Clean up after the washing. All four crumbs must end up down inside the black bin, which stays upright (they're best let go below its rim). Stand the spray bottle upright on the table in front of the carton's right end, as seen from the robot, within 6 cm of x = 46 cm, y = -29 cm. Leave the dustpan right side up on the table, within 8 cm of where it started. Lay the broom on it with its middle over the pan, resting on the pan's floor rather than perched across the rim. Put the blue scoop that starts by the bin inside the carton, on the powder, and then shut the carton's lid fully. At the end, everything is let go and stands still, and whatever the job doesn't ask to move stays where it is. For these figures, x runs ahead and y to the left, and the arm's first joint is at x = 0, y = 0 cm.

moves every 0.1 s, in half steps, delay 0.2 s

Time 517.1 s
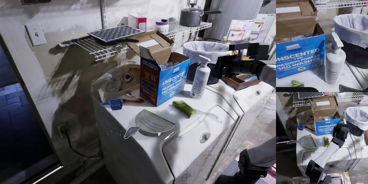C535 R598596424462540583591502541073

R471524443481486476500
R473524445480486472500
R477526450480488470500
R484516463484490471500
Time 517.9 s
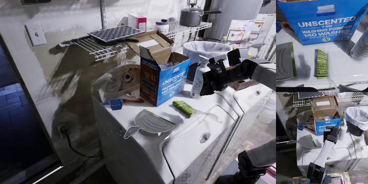C535 R582612407455570556581506558073

R508550525480502464500
R509534533488502468500
R505540536486500469500
R511536536488502470500
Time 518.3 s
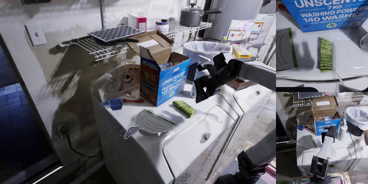C535 R579623406462583541580507559073

R509532543490502470500
R510520537496502476500
R510514532498500478500
R510508532501500479500
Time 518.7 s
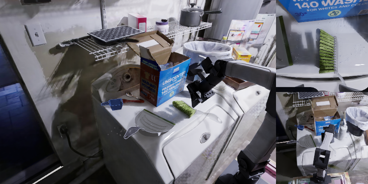C535 R578632408470591529580507559073

R508508537501500481500
R505510536501500481500
R507508533502500483500
R507504533502500483500
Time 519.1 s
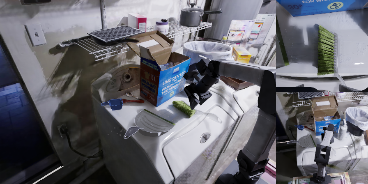C535 R578636409475594524580506559073

R507502533504500484500
R507502533504500484500
R506500530505500486500
R506496530507500488500
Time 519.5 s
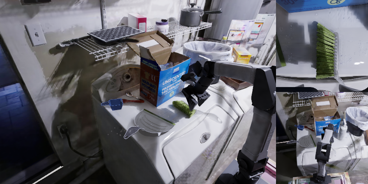C535 R578638410479596520580506559073

R508492529510502489500
R508488529510502491500
R506488530510502491500
R506488530510500491500
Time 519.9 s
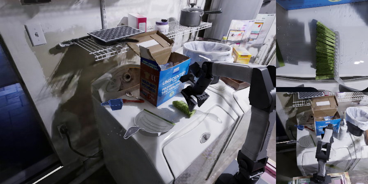C535 R578639410480596518580506559073

R506488530510500491500
R505492526511500493500
R504496515507500494500
R503500510
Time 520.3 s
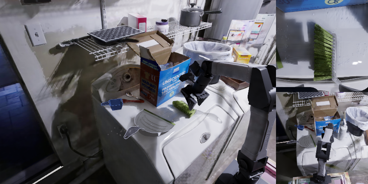C535 R578638412483596521581502559073

R500500508
R498500507
R498498507
R498498507
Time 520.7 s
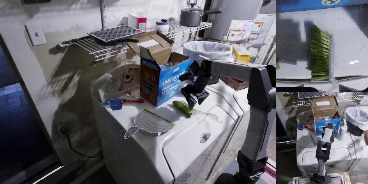C535 R579638413485597521581500559073

R497498505
R497500505
hold
hold
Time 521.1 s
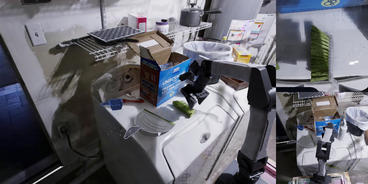C535 R579638413485596522581500559073

hold
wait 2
R492522508495498497500
R488540516490498492500
R486544516490498492500
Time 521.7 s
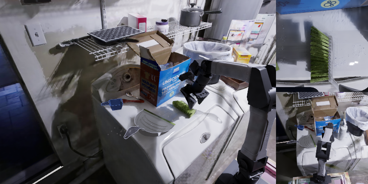C535 R579638414485596522581499559073

R491544506492498494500
R500534500
R502528501
R504528499
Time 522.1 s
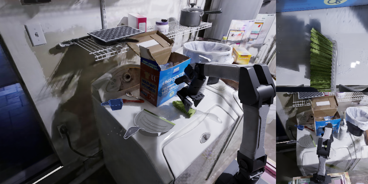C535 R576645417486598517580501560073

R508534490495500495500
R507536488493500496500
R509538485493500496500
R508538483495500495500
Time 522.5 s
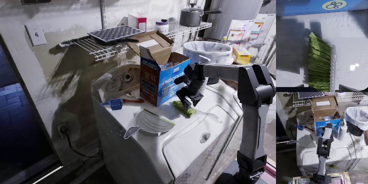C535 R575647418486597519580500560073

R510536483495500495500
R509534485495500495500
R509528487495500495500
R509524485495500495500
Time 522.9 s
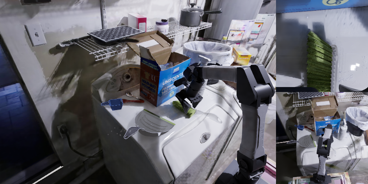C535 R575650418486597519580500560073

R508520483495500495500
R510518483495500495500
R510518483495500495500
R510518481495500495500
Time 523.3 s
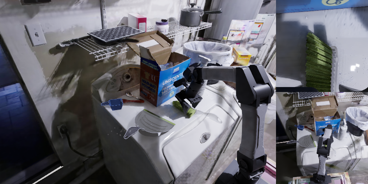C535 R575651419486597519580500560073

R508514483495500495500
R504506491
hold
hold
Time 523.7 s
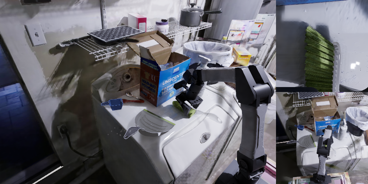C535 R576653417488598517580500560073

R501498498500502500460
R501498498498500501460
R499498498498500501460
R501498498499502502460
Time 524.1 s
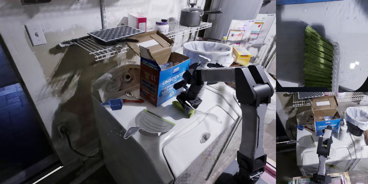C535 R576653417488598517580499560057

R499500498499502502460
R499498498499500502460
R499500498
R502498499
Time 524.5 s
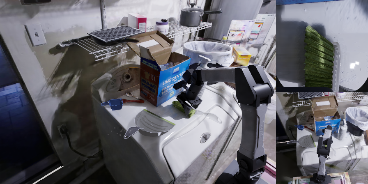C535 R576653416488598517580499560057

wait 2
R508462482
R515424463
R509392448508490500490
R498364443519480501490
R479372452530470505490
R465400453533460502490
R460438459531456498490
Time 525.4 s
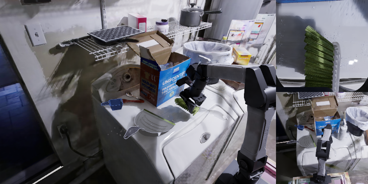C535 R576637410486596522576497565057

R460456467532456496490
R461456483537458499490
R455448495544458501490
R451440502549458504490
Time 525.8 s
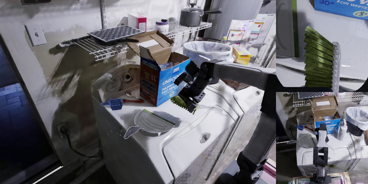C535 R569632400480594527559490580057

R450438505551458505490
R447438503549460506490
R446438506549460506490
R442438507551460507490
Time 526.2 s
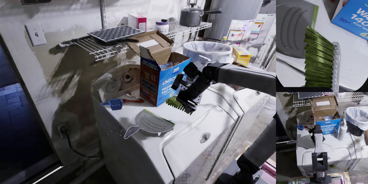C535 R562627396471589536540477589057

R439438505551460507490
R435436504552462509490
R432432507554464511490
R426432509555464513490
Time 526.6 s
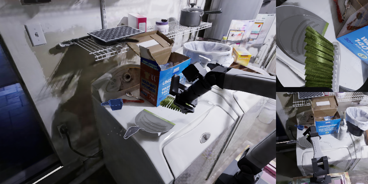C535 R553623393461581543520462590057

R424430509555466513490
R419428513557468514490
R415424514558468516490
R409424515558470518490
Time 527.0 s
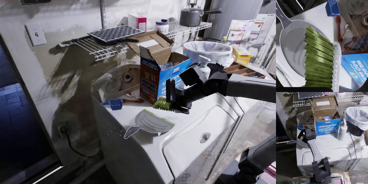C535 R542619391450572548502445584057

R405420516559472522490
R428428519549482520490
R426436519546484519490
R421442521546484517490
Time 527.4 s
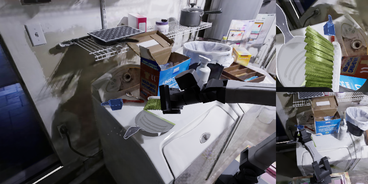C535 R528613390436556553492427568057

R428452519539488515490
R421454514541486516490
R419448515544484518490
R429448512539486517490
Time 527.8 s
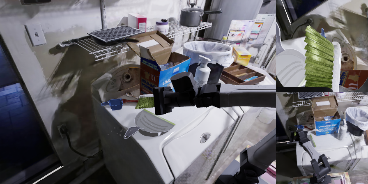C535 R519610391430547554489419557057

R422446512542484518490
R416442511544482520490
R426444509540486519490
R421444512540484519490
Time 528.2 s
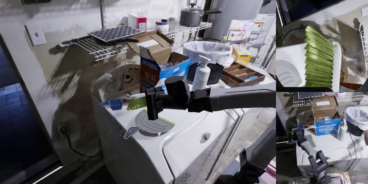C535 R508608392424536554488410543057

R413436516543482522490
R414430520541482524490
R409424530540482527490
R406412537539482529490
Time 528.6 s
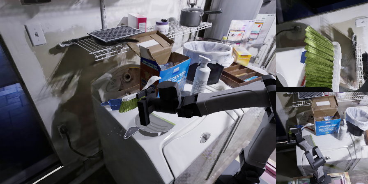C535 R497611395420529553485405529057

R402406546539482531490
R429412537534486528490
R442424546529492525490
R444434556527494524490
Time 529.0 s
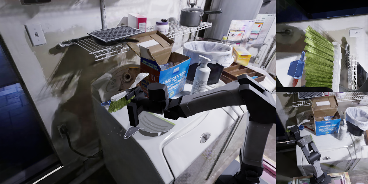C535 R484609400415518549489402516057

R433438569527494524490
R450444554522494521490
R454448553520494520490
R450446554520494520490
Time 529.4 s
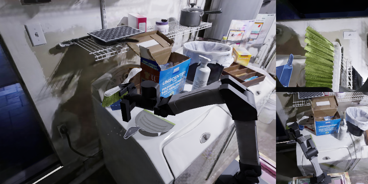C535 R476609410413510549493401508057

R437444566523494523490
R453450551520494520490
R458458554519496518490
R455460557521496515490
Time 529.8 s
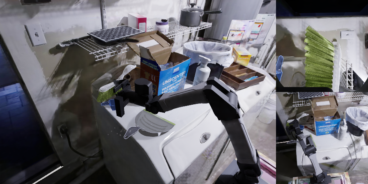C535 R468608419413504548497400503057

R441454567523494519490
R457458550519496516490
R469466556518496512490
R473472565517496510490
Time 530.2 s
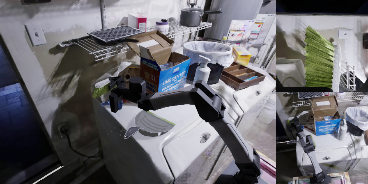C535 R461608428412497548502400497057

R472472573518496512490
R502484578514498507490
R530494577511500501490
R536494561508500500490
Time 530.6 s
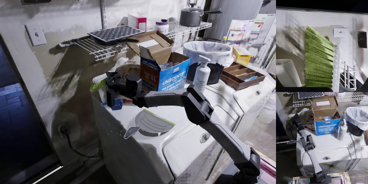C535 R458606440413489548507401490057

R543484561509500504490
R544478557509498504490
R534476543510496506490
R533474541510496506490
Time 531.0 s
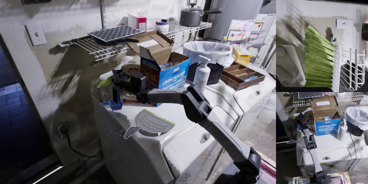C535 R465608450414490550505401490057

R532472535510498506490
R528472530512498505490
R520472520512498505490
R517470516512498505490
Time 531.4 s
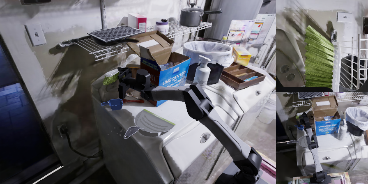C535 R472608458414491551505401490057

R516470514510496506490
R516472512510496506490
R516470514510498506490
R518470514510498506490
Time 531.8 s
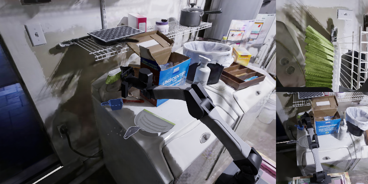C535 R474608460414491551505401489057

R516470512510498506490
R516470512512498505490
R513470509512498505490
R510470506510498506490
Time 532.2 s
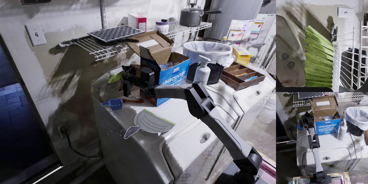C535 R477608462414491551504401489057

R507470502510498506490
R502470499510498506490
R502470499510498506490
R502470499510498506490
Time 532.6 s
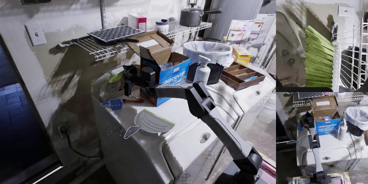C535 R478608463414491551504401489057

R502470499510498506490
R502470499510498506490
R502472499510498506490
R502476501507500504490
R502482501505500505490
R501494502
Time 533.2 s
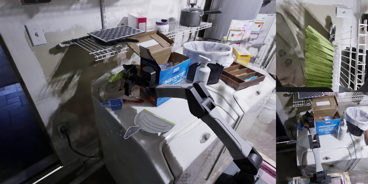C535 R478605463414487550506401485057

hold
R498510501
R498512501
R498512501
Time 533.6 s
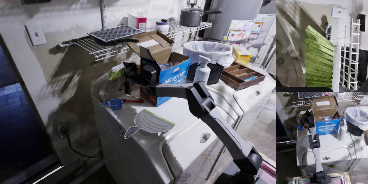C535 R478603463414485549508402483057

R500508500
R500508500
R500506500
R500506500
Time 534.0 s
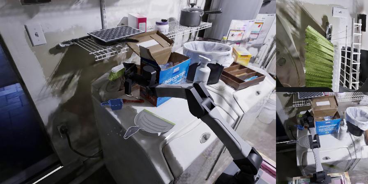C535 R478604463414485550508402484057

R500506500
R500492500
R500480500
R499468498
R499458496500498500490
R498452494504498501490
R497448490507496502490
R496446486509494504490
R496446485512494505490
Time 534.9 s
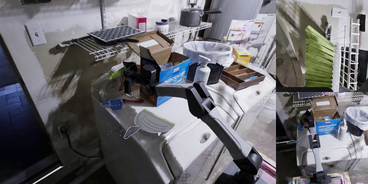C535 R477601463414484549508402483057

R498444484512494505490
R502440485514496507490
R504434484513496509490
R506428484513498509490
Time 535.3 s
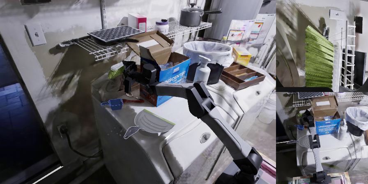C535 R477600462413483547509402482057

R510420483513498511490
R511414480514500513490
R516406481514500513490
R520400482514502515490
R525394483515504517490
R531386484515506519490
R539378484516510523490
R545372482519512524490
R556366477524514527490
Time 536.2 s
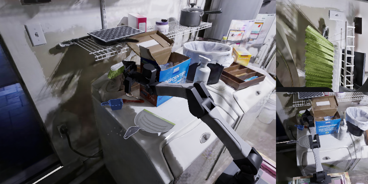C535 R477600462413482546510402482057

R552366478521514526490
R548364479523512523490
R543362483523512523490
R541362483522512521490
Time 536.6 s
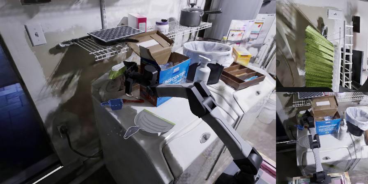C535 R479600461414481547512402481057

R541362483522512521490
R541362483522512521490
R548360479525512525490
R544364478524510523490
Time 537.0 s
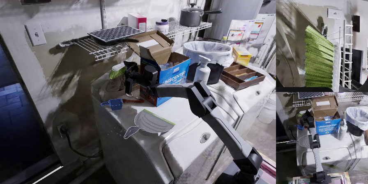C535 R479600461415481549512402481057

R538376480524508523490
R542374479529512524490
R548372477532514527490
R551370474534516528490
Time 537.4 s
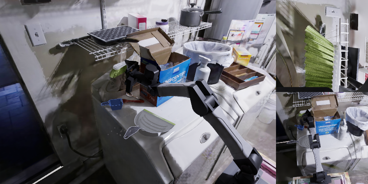C535 R481598460416479549513403482057

R547366473534514526490
R542364477531512525490
R540362477531510523490
R538360478531510523490
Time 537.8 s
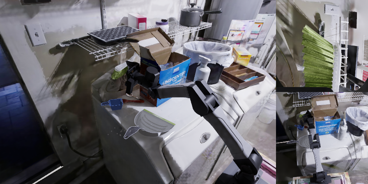C535 R482599460417477552514403480057

R538362478531510523490
R538360478531508523490
R536364478530508521490
R541364475533510523490
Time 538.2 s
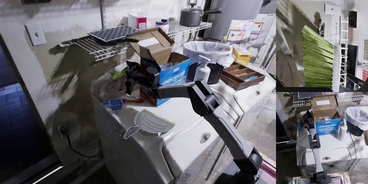C535 R483599460418477552515403480057

R542366477535510522490
R543366483542520528490
R545362490552530534490
R545362488552530534490
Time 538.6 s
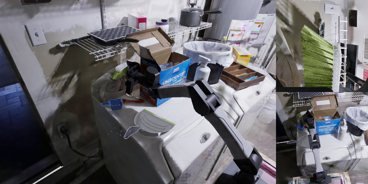C535 R483599459419478554515403482057

R545362488554524532490
R545368488555522529490
R533406491541514522490
R503502503511502503490
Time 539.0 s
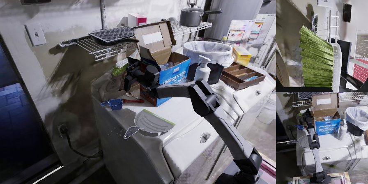C535 R488580458430456556524411460057

R466582519488492487490
R449610526480488480490
R447610526478488481490
R449608528478490481490
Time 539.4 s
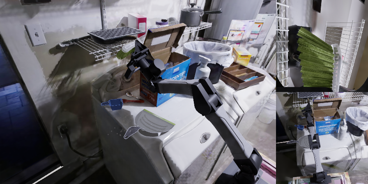C535 R495566455439441553530421447057

R453604527479490483490
R460584521481490484490
R471556514485492489490
R480538511488494493490
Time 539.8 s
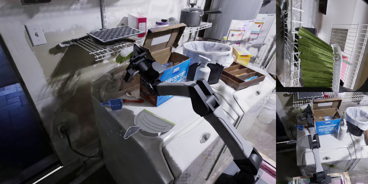C535 R492574457435446554527418450057

R488526509490498494490
R494522508493500496490
R495518505
R499514504
